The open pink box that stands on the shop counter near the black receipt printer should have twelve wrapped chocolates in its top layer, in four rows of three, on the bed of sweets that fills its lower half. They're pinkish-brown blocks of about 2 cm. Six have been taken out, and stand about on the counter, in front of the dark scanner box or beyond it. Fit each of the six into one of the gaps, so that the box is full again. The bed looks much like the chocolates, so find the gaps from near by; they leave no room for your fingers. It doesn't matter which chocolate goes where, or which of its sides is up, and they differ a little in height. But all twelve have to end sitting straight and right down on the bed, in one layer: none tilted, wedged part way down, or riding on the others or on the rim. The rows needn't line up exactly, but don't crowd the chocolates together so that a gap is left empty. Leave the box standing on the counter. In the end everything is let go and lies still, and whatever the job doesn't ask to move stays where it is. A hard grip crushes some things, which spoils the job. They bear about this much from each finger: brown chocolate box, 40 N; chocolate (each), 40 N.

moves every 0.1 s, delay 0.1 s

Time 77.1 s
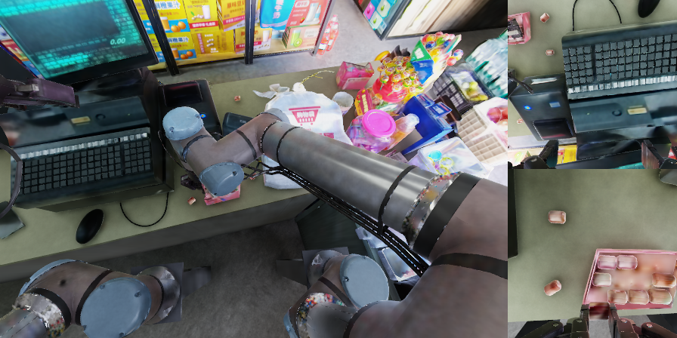C566 R468669300503599486598500518023 L405587317495586550400499491087

R500504500
R500504500
R500502500
hold
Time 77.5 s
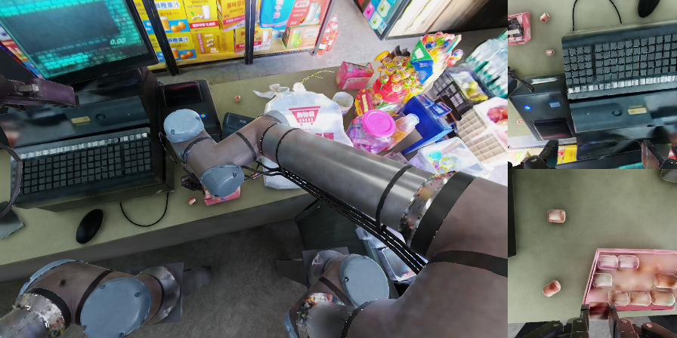C566 R468671299503599486598500518023 L405587317495586550400499491087

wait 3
R500501500
R500502500
R500504500
R500507500
R500509500
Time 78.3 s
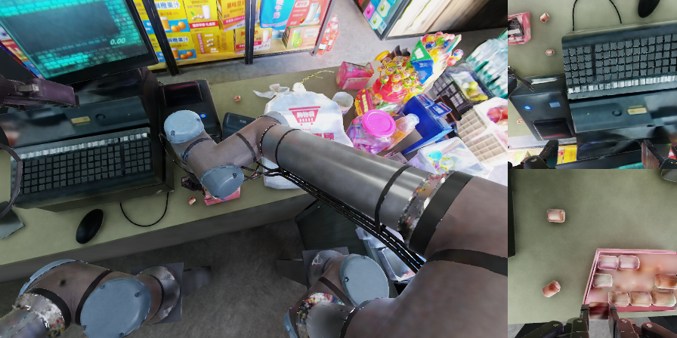C566 R468672299503599487598500518023 L405587317495586550400499491087

R500512500
R500512500
R500512500
R501510500
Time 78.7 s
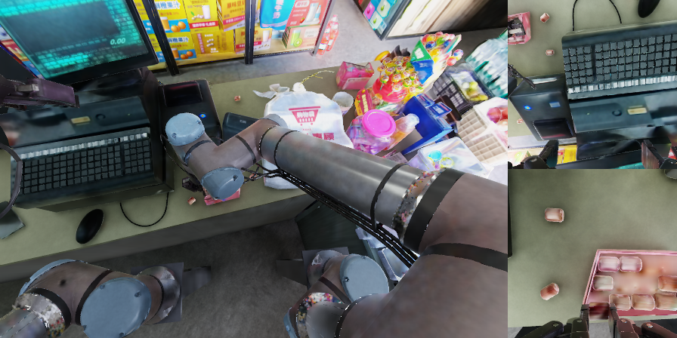C566 R468674299503599487598500518023 L405587317495586550400499491087

R501508500
R500506500
R500503500
R500502500499500500514
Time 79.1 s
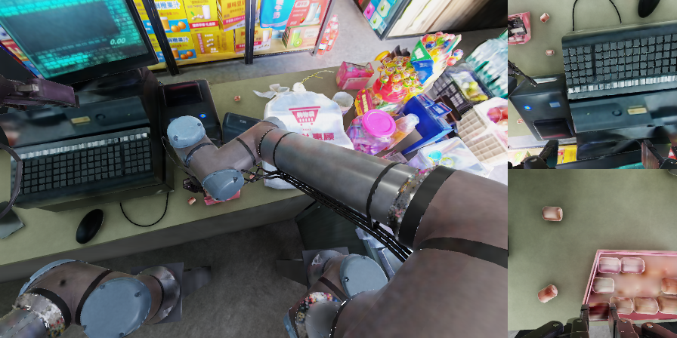C566 R468676299503599487598500518023 L405587317495586550400499491087

R500500500499500500510
R500500500499500500510
R500499500500500500510
R500499501500500500508
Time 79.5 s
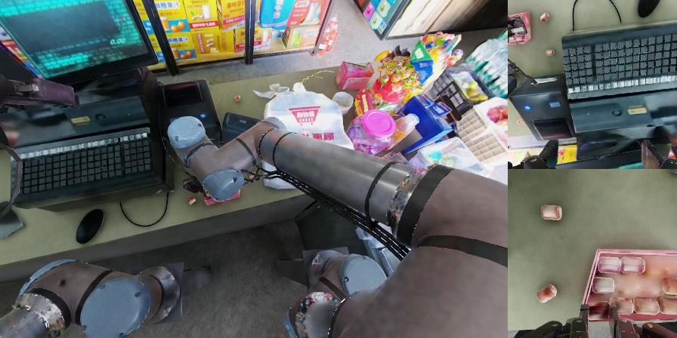C566 R468677299503599486598500518029 L405587317495586550400499491087

hold
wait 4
R499494501
R499487501
R490476512501500501500
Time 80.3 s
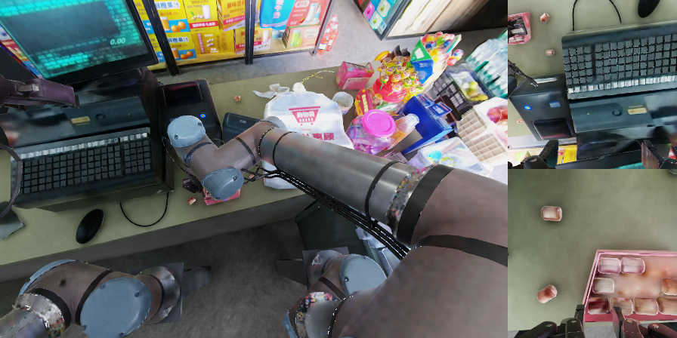C566 R468676299503599486598500518033 L405587317495586550400499491087

R481466522502500501500
R464469543510502502507
R450475560518504503507
R444496567523506503509
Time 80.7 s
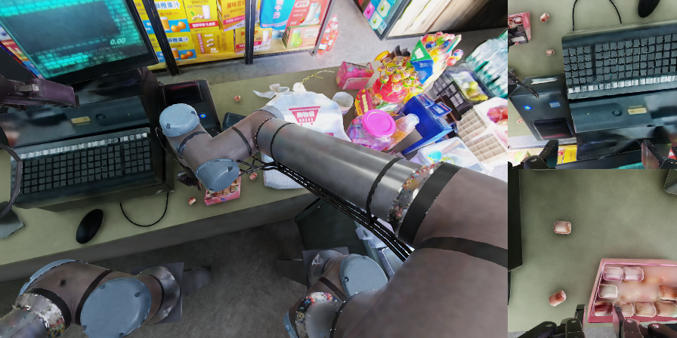C566 R463669305502599489598500518033 L405587317495586550400499491087

R442512569526507504509
R453528555520505503500
R465539541515504502500
R478538526509502502500
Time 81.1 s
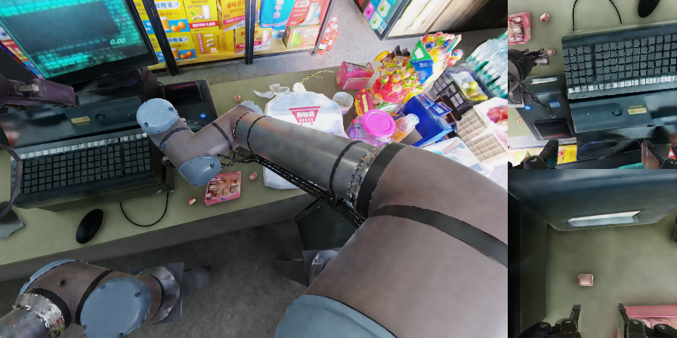C566 R451671320499600508599500513042 L405587317495586550400499491087

R487534515505501501500
R493524507
R497516502
R499510500
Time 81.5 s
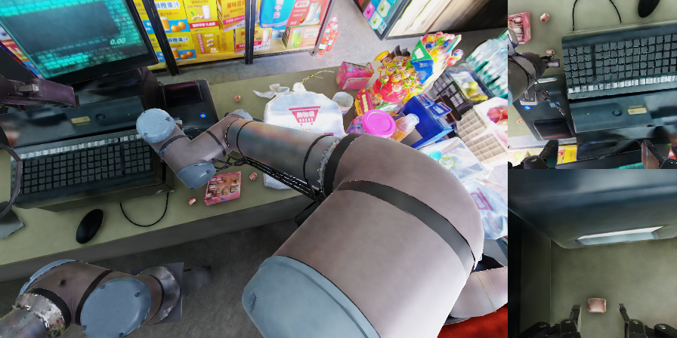C566 R446679326498599514599500512042 L405587317495586550400499491087

R500506499
R500504499
R500503498
R500502499
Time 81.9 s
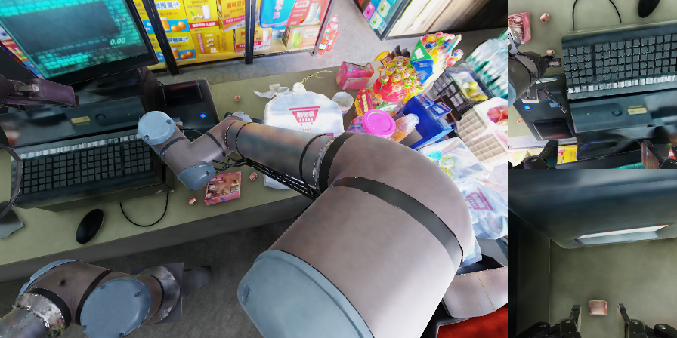C566 R446680326498599514599500512042 L405587317495586550400499491087

hold
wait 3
R500505500
R500512500
R500520500
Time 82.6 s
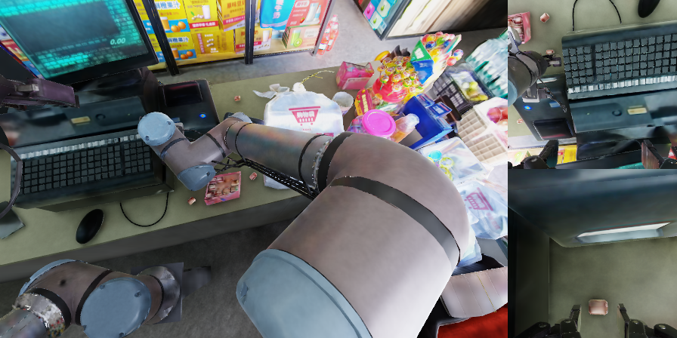C566 R446681325498599514599500512042 L405587317495586550400499491087

R500526500
R500525500500500500496
R500521500
R500515500
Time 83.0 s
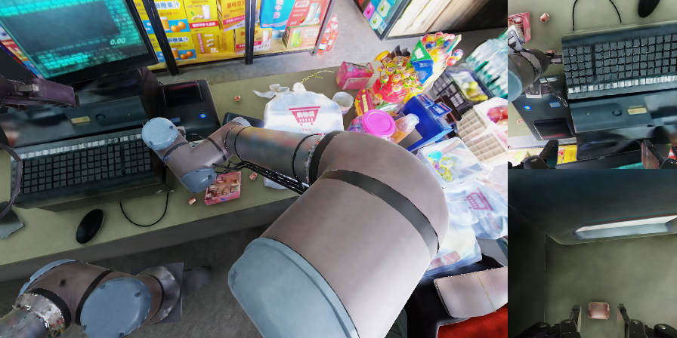C566 R446686325498599514599500512042 L405587317495586550400499491087

R500509500
R500504500500500500461
R500502500500500500463
R500500500500500500463
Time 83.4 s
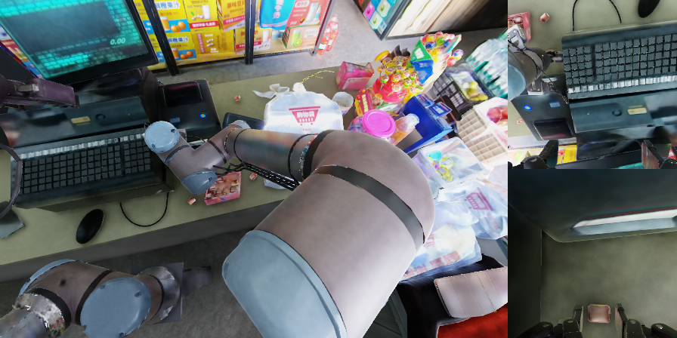C566 R446689325498599514599500512038 L405587317495586550400499491087

R500500500500500500463
R500500500500500500475
R500500500500500500478
R500500500500500500478
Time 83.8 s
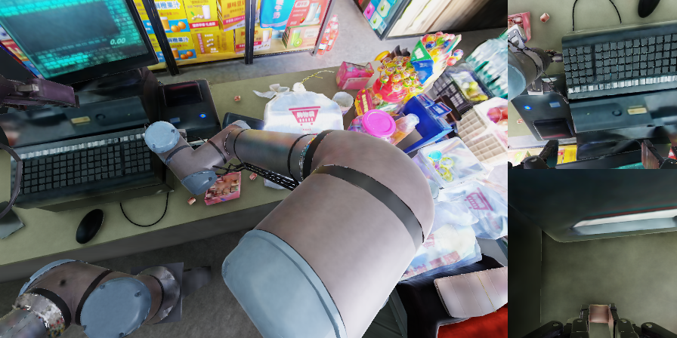C566 R446689325498599514599500512023 L405587317495586550400499491087

R501493500500500500478
R501486499
R504465497
R507445496
R523430486500498500490
R540421476500496500490
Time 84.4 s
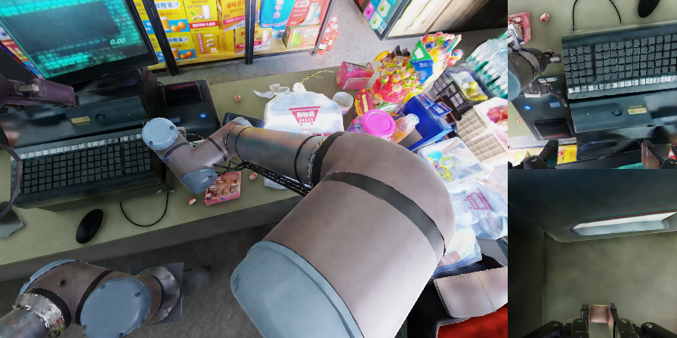C566 R447683324499599513599500512023 L405587317495586550400499491087

R558437465500494500490
R573457455500494500490
R572480456500495501490
R567497458500496501490
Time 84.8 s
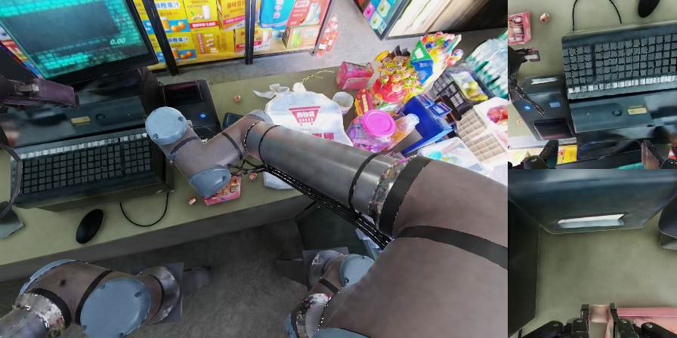C566 R459667317498599513599499516023 L405587317495586550400499491087

R549508469
R534513479
R520511487
R511507493
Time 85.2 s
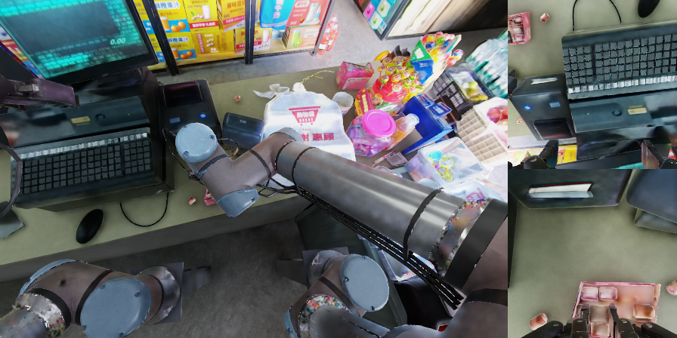C566 R472668309498599513598500518023 L405587317495586550400499491087

R505504497
R502501499
hold
hold
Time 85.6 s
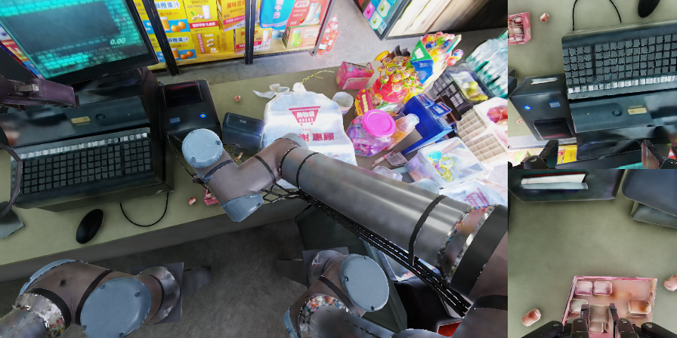C566 R474670308497599513598500518023 L405587317495586550400499491087

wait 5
R500501500
R500502500
R500505500
R500508500
R500512500
R501515499
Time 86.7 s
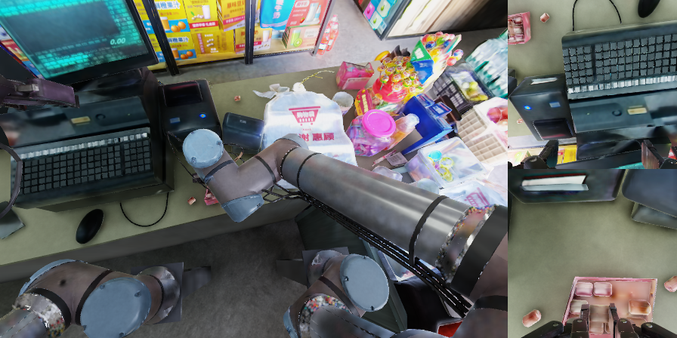C566 R474670308497599514598501519023 L405587317495586550400499491087

R501517499
R501518499
R501517499
R501517499
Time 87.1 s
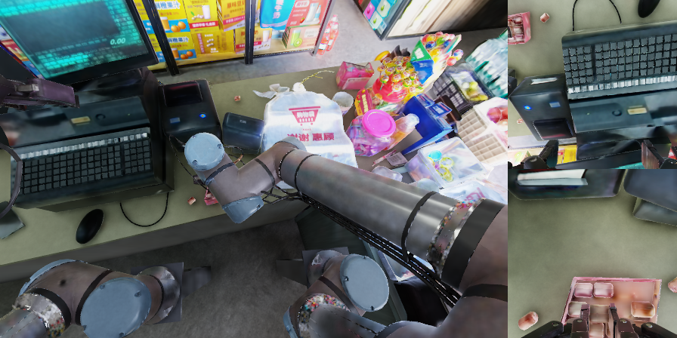C566 R474673308497599514598501519023 L405587317495586550400499491087

R501514499
R501512500
R501508500
R501506500
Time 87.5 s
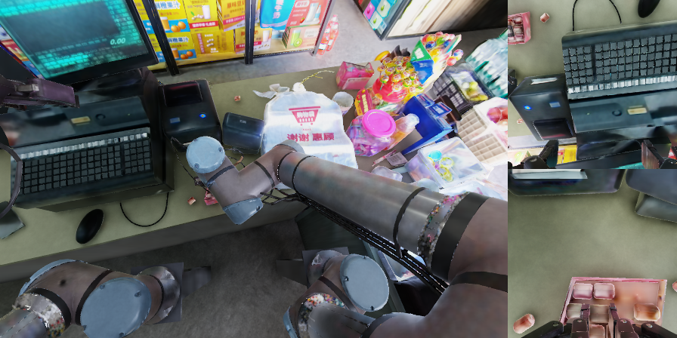C566 R474677308497599514598501519023 L405587317495586550400499491087

R500504499500500499514
R500502499500500499510
R500502499500500499510
R500501499500500500510
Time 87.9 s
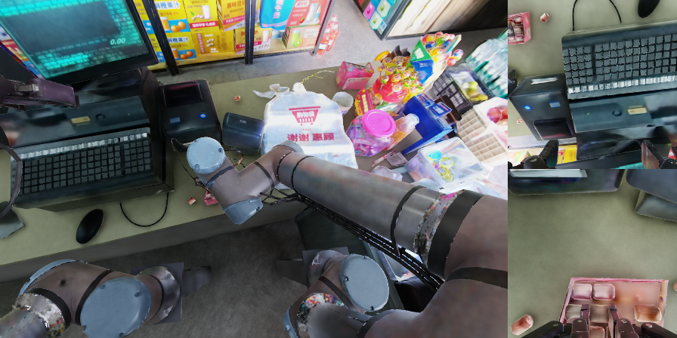C566 R474677308497599514598500519024 L405587317495586550400499491087

R500501500500500500508
hold
hold
hold
